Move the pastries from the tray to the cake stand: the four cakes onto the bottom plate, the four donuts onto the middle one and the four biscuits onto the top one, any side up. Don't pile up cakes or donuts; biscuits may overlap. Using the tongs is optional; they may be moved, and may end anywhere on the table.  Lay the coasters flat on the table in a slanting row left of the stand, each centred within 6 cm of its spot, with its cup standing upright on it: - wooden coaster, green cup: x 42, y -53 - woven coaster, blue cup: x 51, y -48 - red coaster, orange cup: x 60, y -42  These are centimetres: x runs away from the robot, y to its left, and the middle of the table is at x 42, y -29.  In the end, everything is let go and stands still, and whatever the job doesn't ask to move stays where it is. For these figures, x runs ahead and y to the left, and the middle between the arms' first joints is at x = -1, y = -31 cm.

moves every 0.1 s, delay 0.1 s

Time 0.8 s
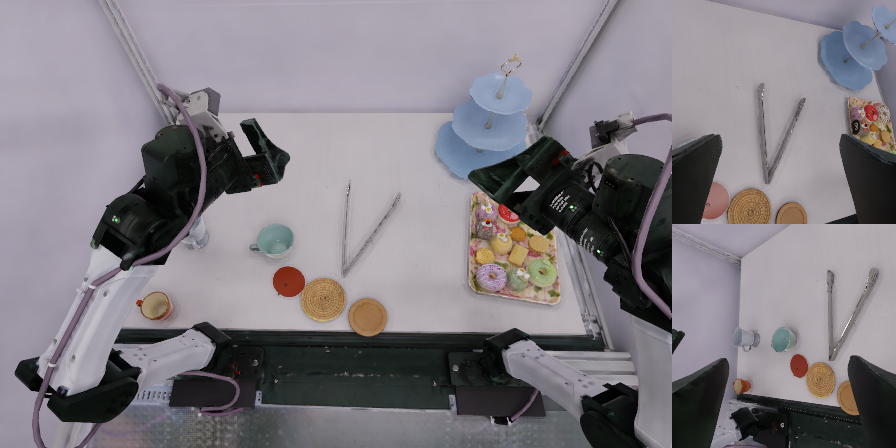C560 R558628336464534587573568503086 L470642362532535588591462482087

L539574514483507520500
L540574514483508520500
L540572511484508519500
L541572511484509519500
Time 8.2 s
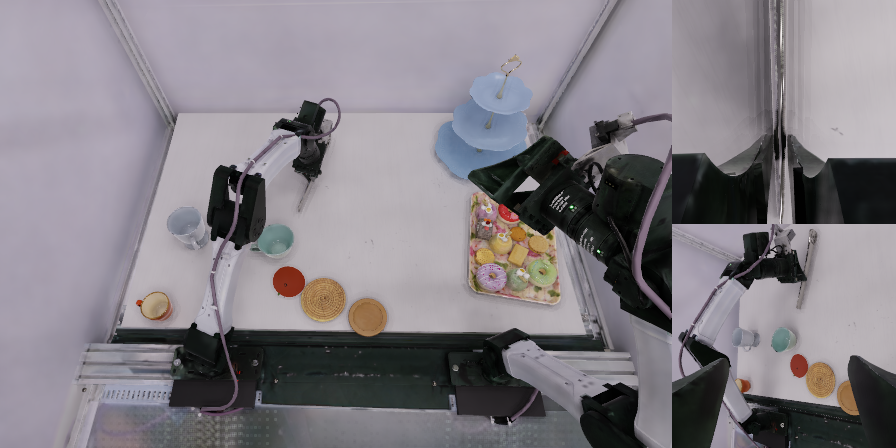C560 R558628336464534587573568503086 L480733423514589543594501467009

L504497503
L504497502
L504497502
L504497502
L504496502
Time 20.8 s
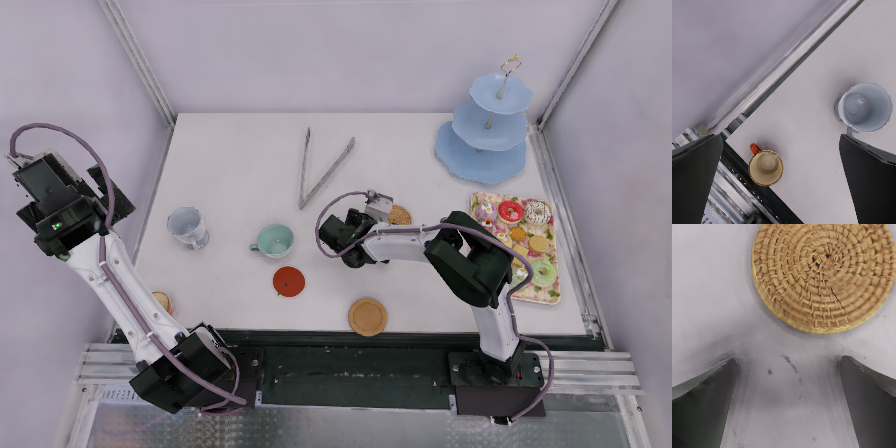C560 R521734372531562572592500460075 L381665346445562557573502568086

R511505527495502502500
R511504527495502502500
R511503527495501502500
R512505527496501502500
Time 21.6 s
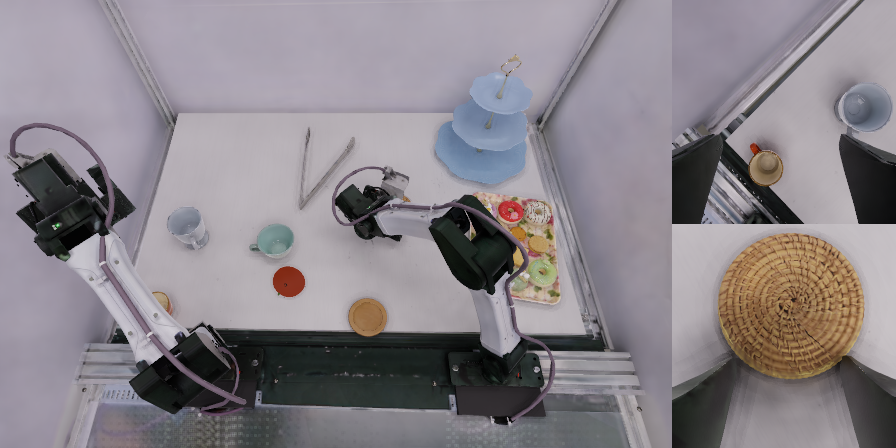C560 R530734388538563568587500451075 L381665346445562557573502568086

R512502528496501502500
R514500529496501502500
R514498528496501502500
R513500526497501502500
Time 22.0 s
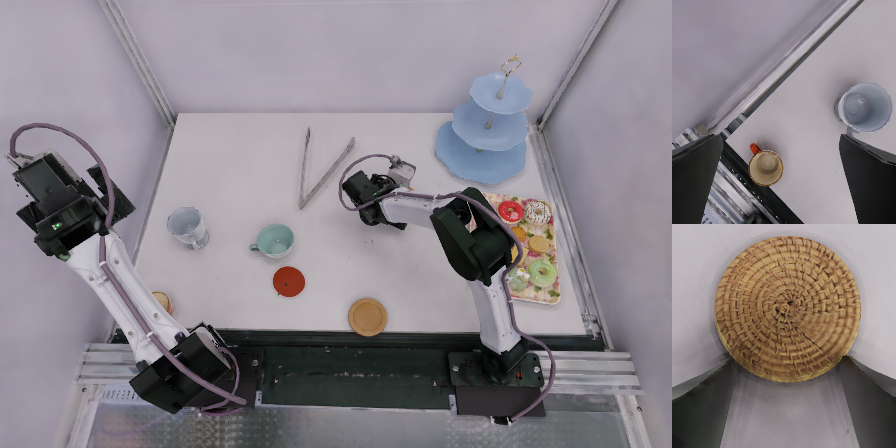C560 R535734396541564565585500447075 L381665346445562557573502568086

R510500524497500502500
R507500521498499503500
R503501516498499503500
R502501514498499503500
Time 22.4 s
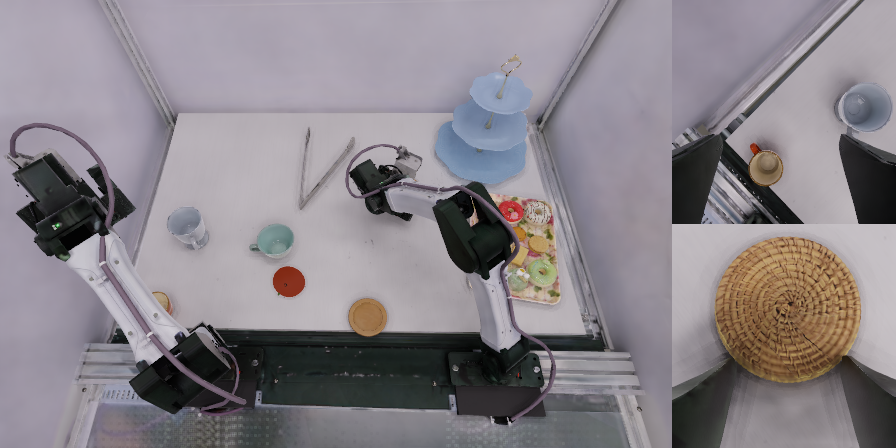C560 R539734401543564564583499445075 L381665346445562557573502568086

R501500514498499503500
R502500514498499503500
R504499514498499503500
R504500514498499503500
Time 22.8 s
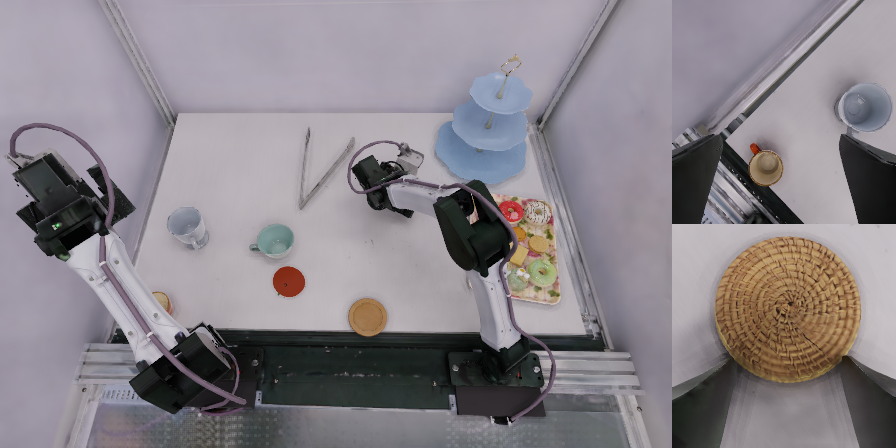C560 R540734403544564563583499444075 L381665346445562557573502568086

R504501514498499503500
R501501512499498503500
R500501509499498503500
R498500507499498503500
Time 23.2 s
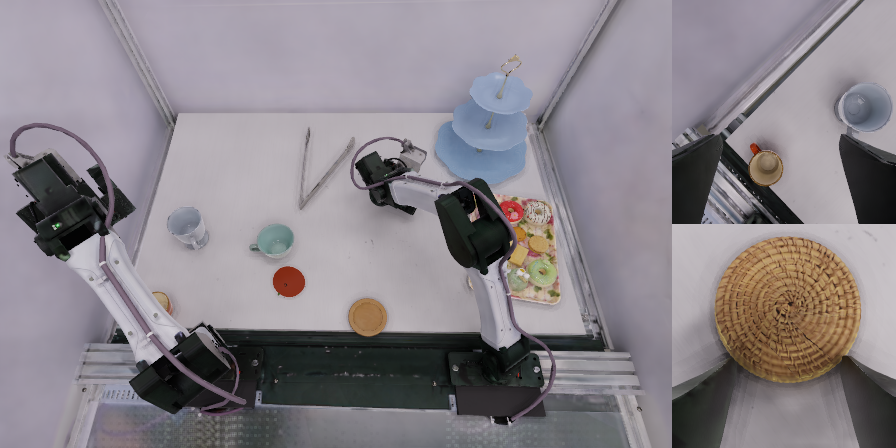C560 R542734405544564563582498443075 L381665346445562557573502568086

R498500507499498503500
R500500500500500500500
hold
hold
R503500501
R503500501
R503500501
R503500501
R503500501
R503500501
R502500501
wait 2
R497491496
R493482491
R490465485
R486449482500498500500
R467445471501486501512
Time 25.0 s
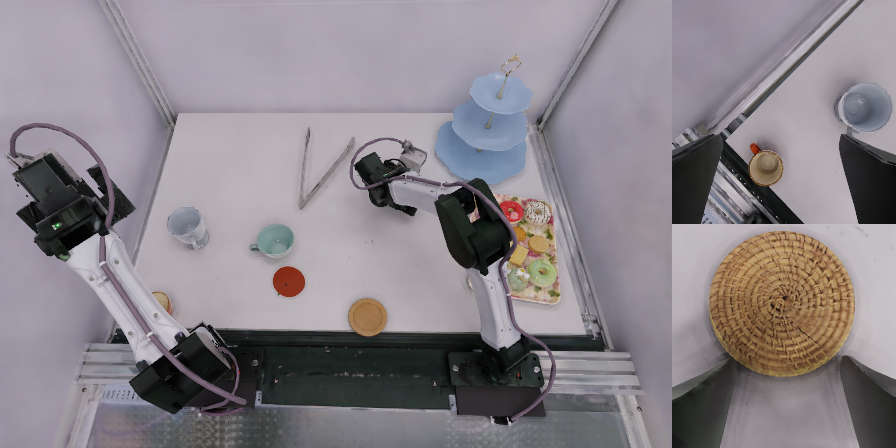C560 R542733401547566559582493443075 L381665346445562557573502568086

R450445465503476504512
R437455457503467505509
R430469453501461505500
R425480454500458506500
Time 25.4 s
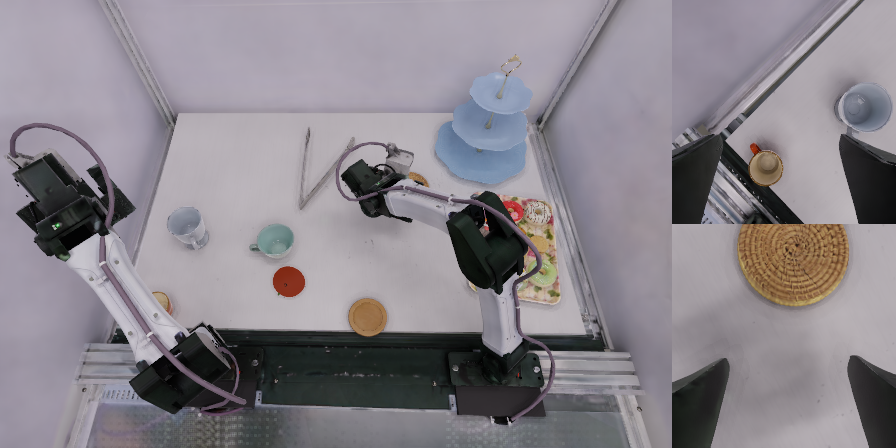C560 R529721387531566568593492465086 L381665346445562557573502568086

R424483455499457507500
R422480455499456508500
R419476455500455509500
R419475453500455510500
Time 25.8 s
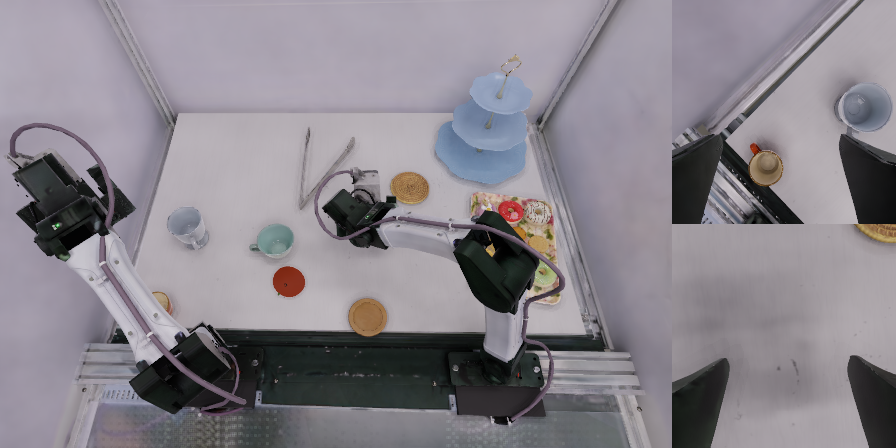C560 R512721371504570571599490505086 L381665346445562557573502568086

R418476450499454510500
R419477448498454509500
R419476447498454509500
R419475445498453510500
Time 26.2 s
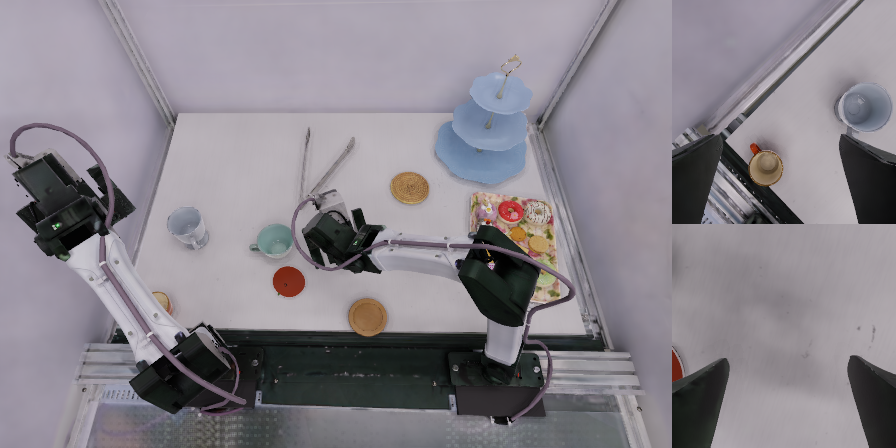C560 R494721355476574563589491544086 L381665346445562557573502568086

R416472445498453511500
R428482460499463512500
R443496473499473511500
R462501486499483509500
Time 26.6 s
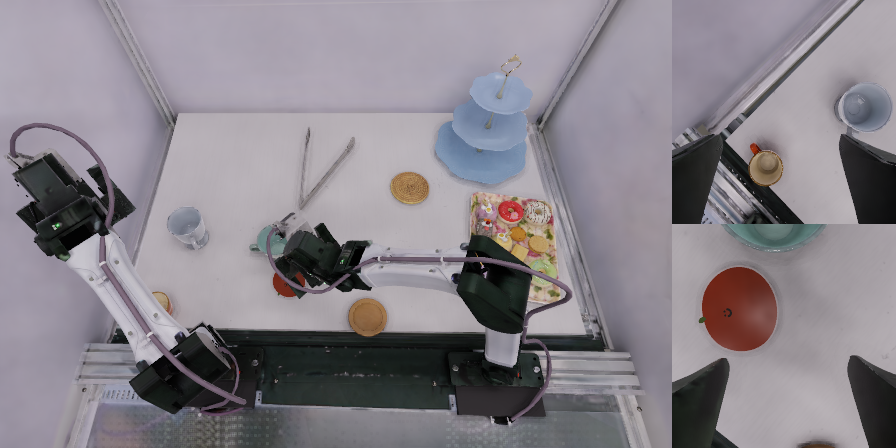C560 R479720342455575548569495572086 L381665346445562557573502568086

R473497492500489509500
R477489494500492509500
R478485495501493510500
R479485495501494509500
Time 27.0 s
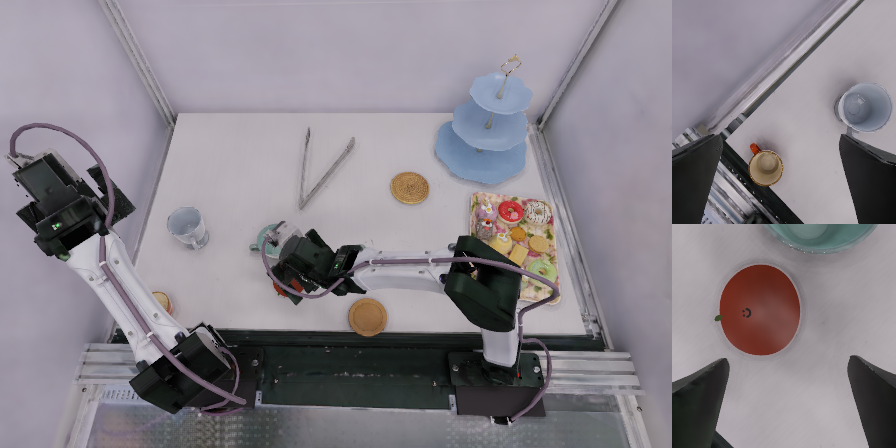C560 R477723342453576545565496575086 L381665346445562557573502568086

R480485495501494509500
R480486495500494509500
R480486495500495509500
R481486495500495509500
R481486495500495509500
R481486495500495509500
R481486495500495509500
R481486495500495509500
R481486495500495509500
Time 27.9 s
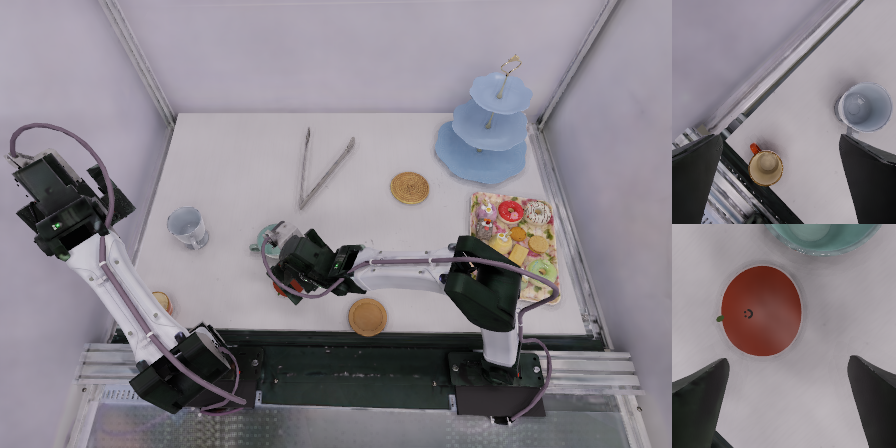C560 R477723341452575545565496576086 L381665346445562557573502568086

R483487496501495508500
R486488497501496506500
R491490498501498504500
R494492499501499503500
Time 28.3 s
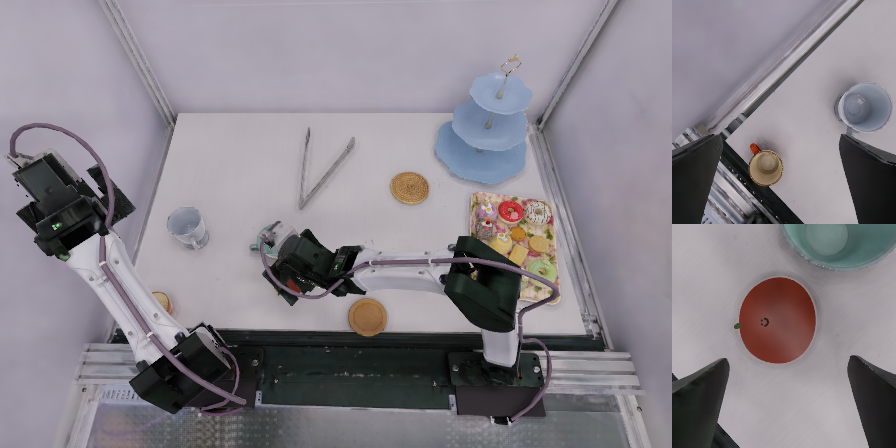C560 R474721341447573543562500578086 L381665346445562557573502568086

R495492500
R495492500
R496492500
R496493500
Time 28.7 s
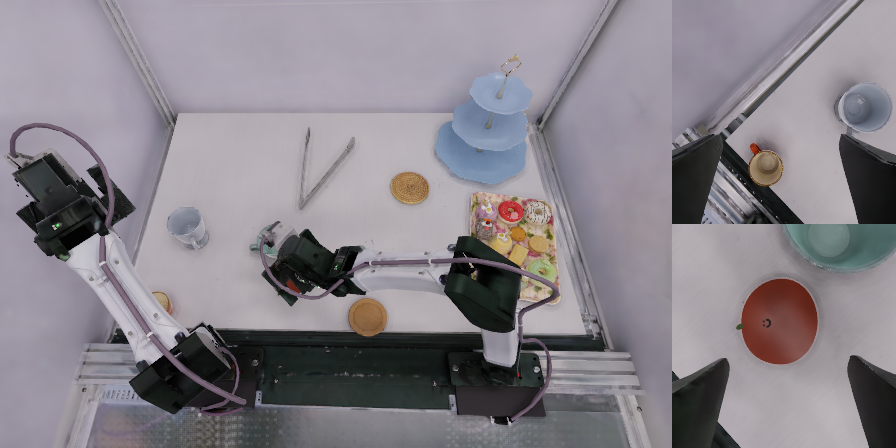C560 R473721341446573543562500578086 L381665346445562557573502568086

R496493500
R496493500
R496493500
R497505499501499502500
R498519498501498502500
R499530497500497502500
R500536497
R497526498
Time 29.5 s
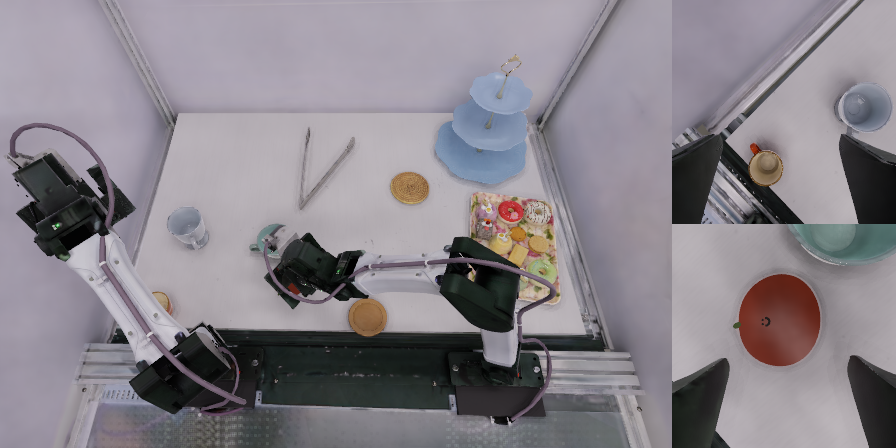C560 R475728340446573542561500579086 L381665346445562557573502568086

R495517500
R493512502502499503500
R494514502502499503500
R497520501
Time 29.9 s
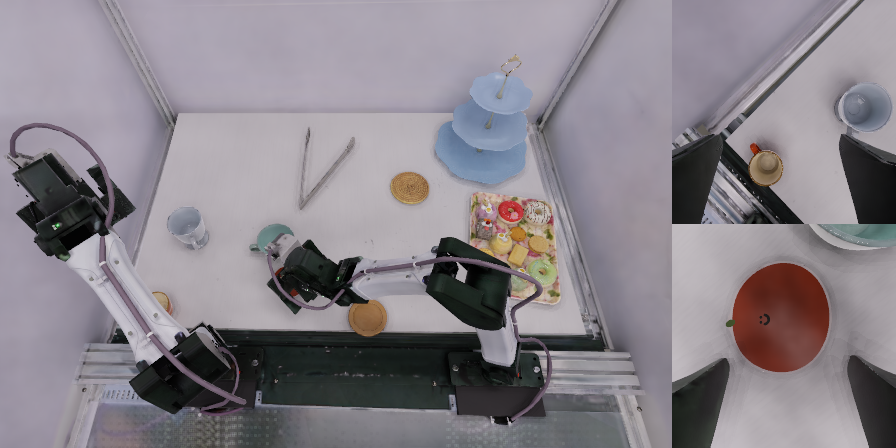C560 R474733340444571542560501580086 L381665346445562557573502568086

R499517500
R499511500
R502513499
R503514498
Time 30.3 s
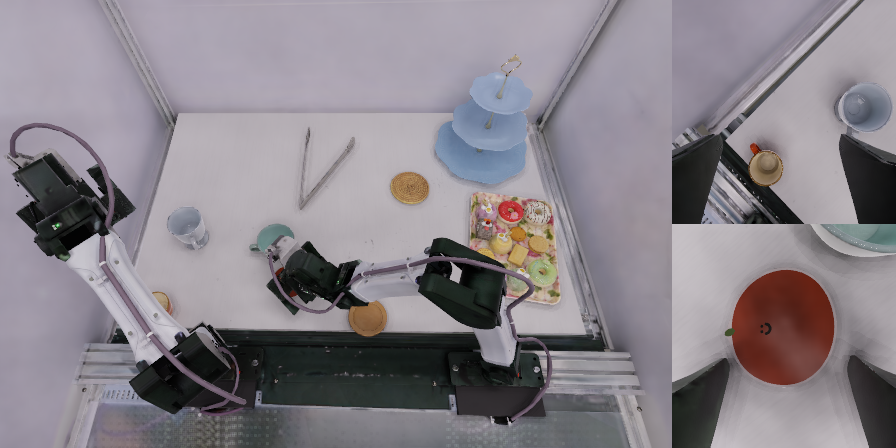C560 R472735340442569543560501580086 L381665346445562557573502568086

R504515497498500497500
R502515499498500497500
R501515500498500496500
R500516501497501496500
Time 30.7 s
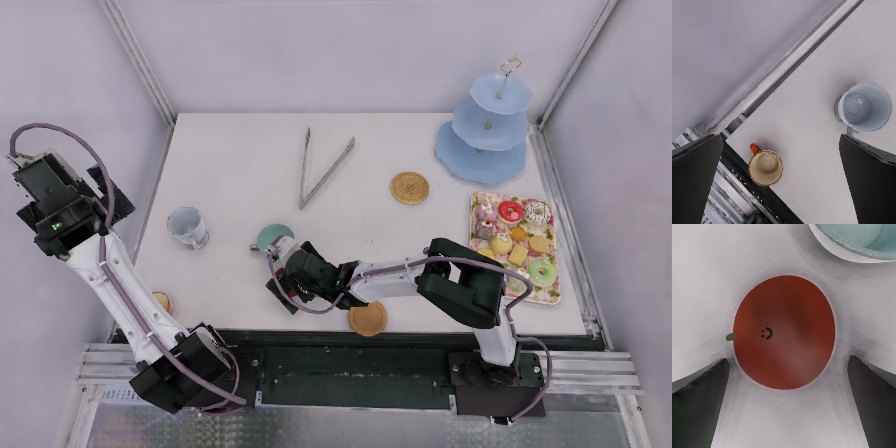C560 R471735341441568544560500580086 L381665346445562557573502568086

R499516503497501496500
R498516503497501496500
R500517504497501495500
R502517503496501495500
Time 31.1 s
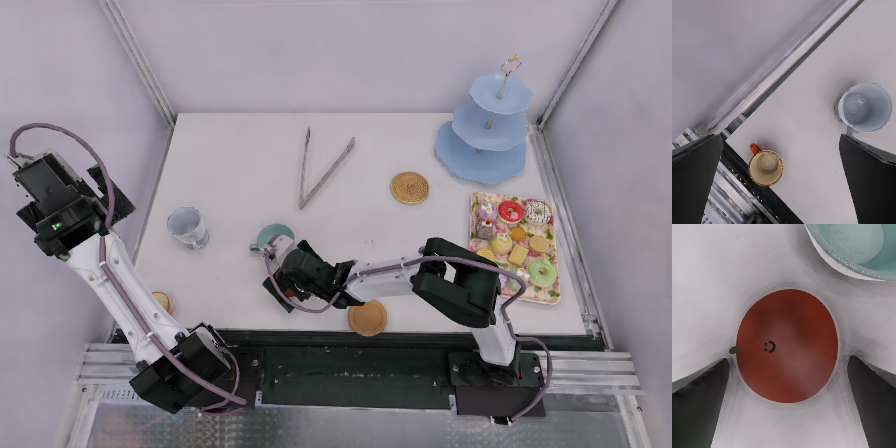C560 R469735342440567544560500580086 L381665346445562557573502568086

R505517501496501494500
R508517500496501494460
R509517499496501494460
R510518499496501494469
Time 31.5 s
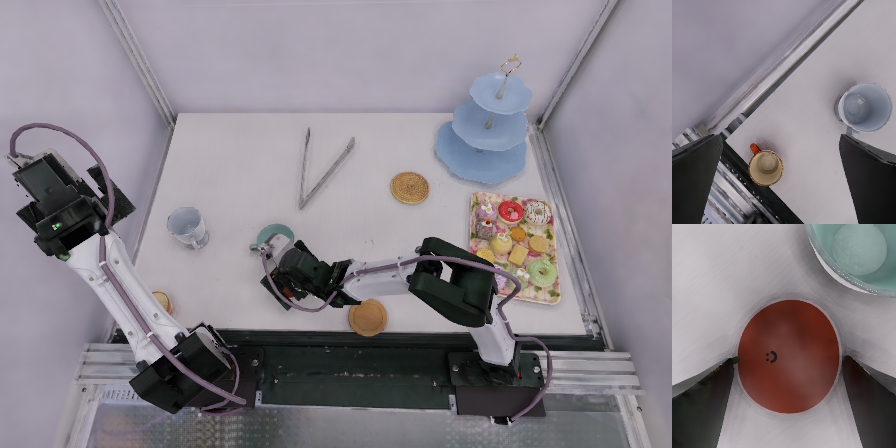C560 R468735343440567544559500581078 L381665346445562557573502568086

R510517499496501494469
R509517499496501494469
R510518499496501494490
R509518499496501494490
R509518499496501494490
R509518499496501494490
R510518499496501494490
R510518499496501494490
R509518498496501494490
R509518497496501494490
R500500500500500500490
hold
hold
R501501502
R501501502
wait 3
R502482501498501498490
R502462500497501496490
R521453503496503495490
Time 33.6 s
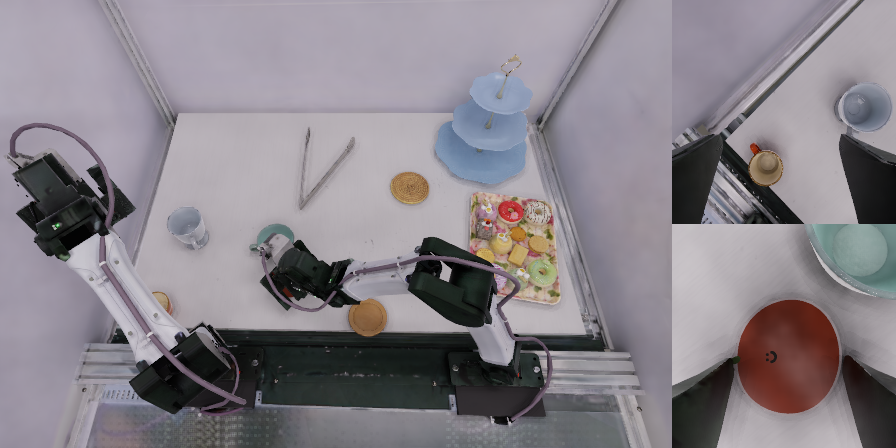C560 R468734342442569543559500581078 L381665346445562557573502568086

R539446505497505497490
R563453510499508500490
R577468512500510502490
R583487515500510501490
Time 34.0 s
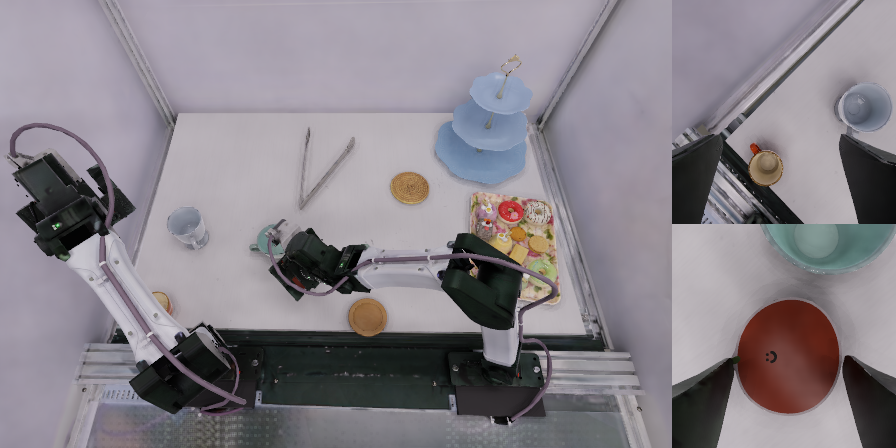C560 R482722345446572545564500577078 L381665346445562557573502568086

R580496518500510501490
R570494530502510503490
R562489541504511505490
R550486554505511506490
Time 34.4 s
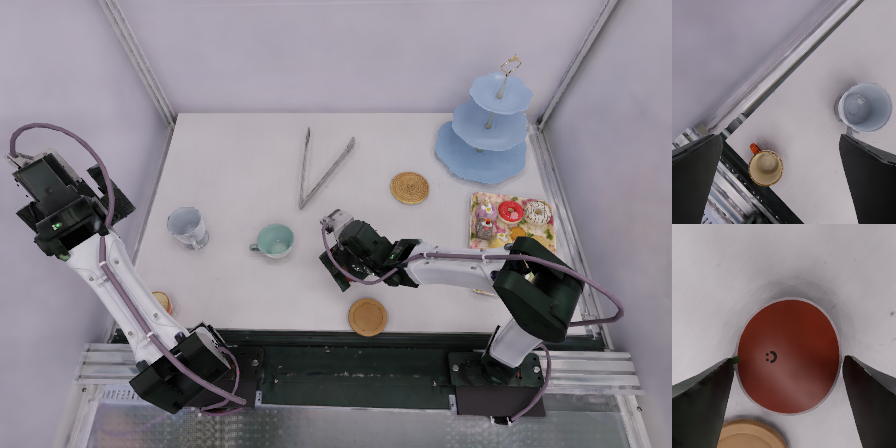C560 R509725352456576549574500567078 L381665346445562557573502568086

R543487562506511505490
R534490569506510504490
R528492573506509504490
R518492580506508504490
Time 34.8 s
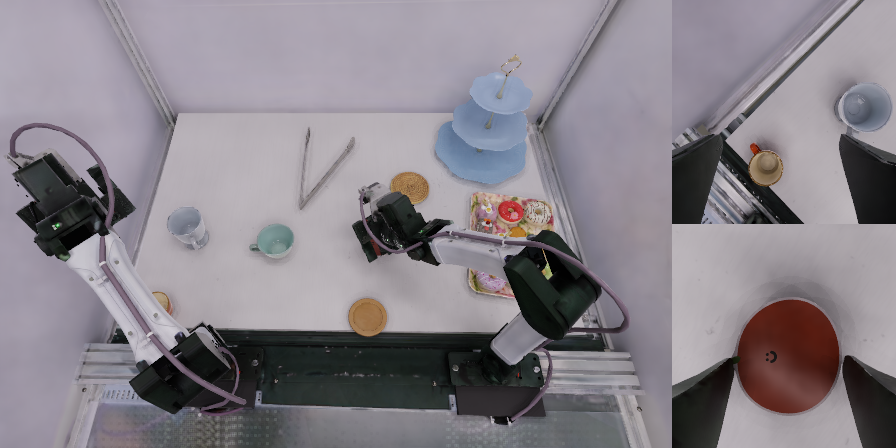C560 R526727370465575556585500553078 L381665346445562557573502568086

R513488585507508504490
R506484588507507504490
R502484589507506503490
R499486587506505503490
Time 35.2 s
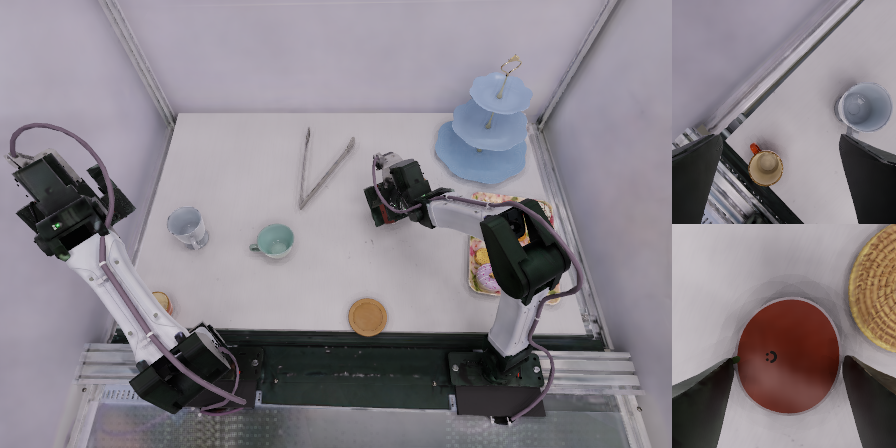C560 R531727397470573561590501543078 L381665346445562557573502568086

R499490583504504501490
R500493580502504501490
R501494579501504500490
R502498568500504500490
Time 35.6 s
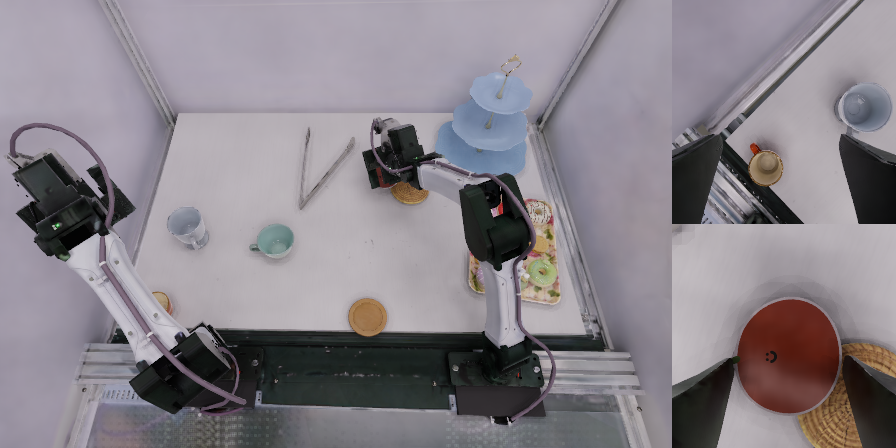C560 R530727424472570566593501538078 L381665346445562557573502568086

R502502557500504500490
R502508531
R502511514
R502510503
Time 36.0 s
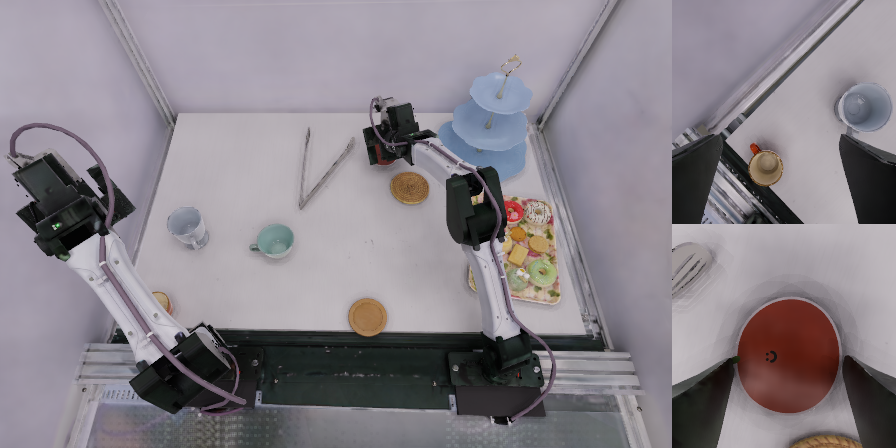C560 R532732439476571566594501533078 L381665346445562557573502568086

R498506503
R498501504
R498501504
R498500503
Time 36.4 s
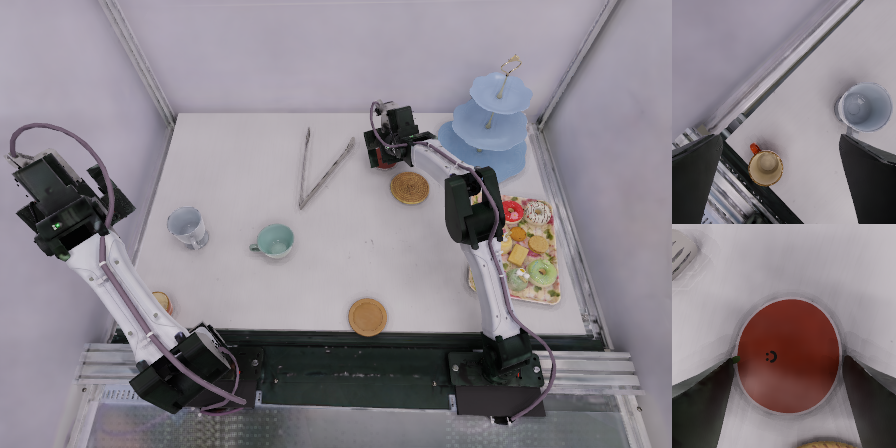C560 R532733439476571566594501533078 L381665346445562557573502568086

R498500503
R498500502
R498500502
R498501502
R498500502
R498500502
R498500502
R498500502
R498500502
R499500502
R498500502
R498500502
R499500502
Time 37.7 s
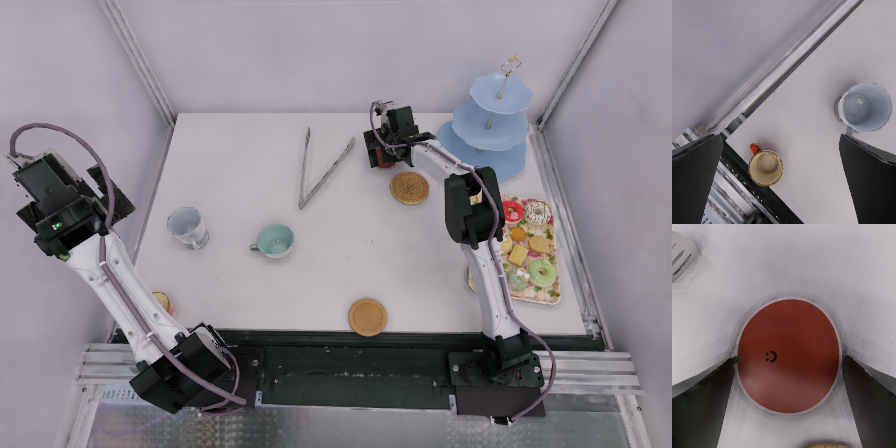C560 R532733439476571566594501533078 L381665346445562557573502568086

R498500501
hold
hold
hold
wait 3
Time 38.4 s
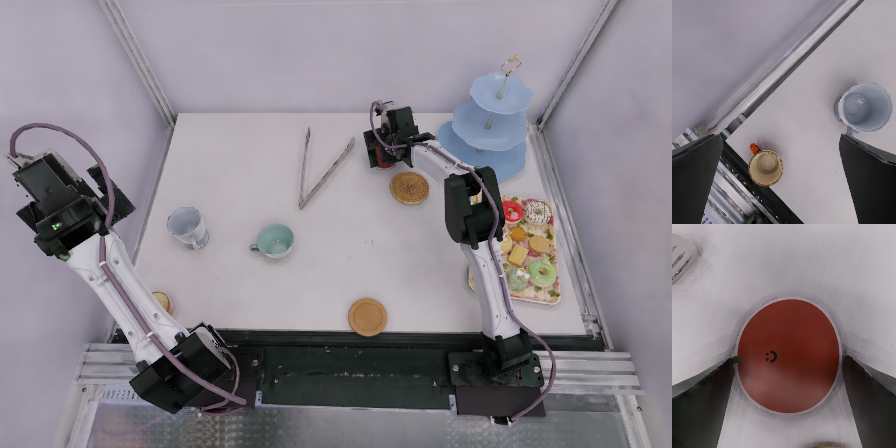C560 R532734440475570567594501533078 L381665346445562557573502568086

hold
hold
R499500500500500499514
R500500500500500499509
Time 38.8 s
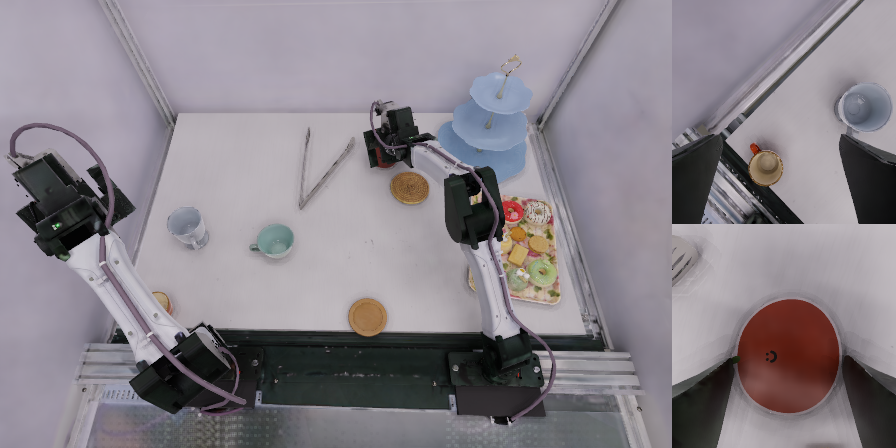C560 R532734440475570567594501533078 L381665346445562557573502568086

R500500500500500499508
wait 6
R501492493
R504485487
R507471479
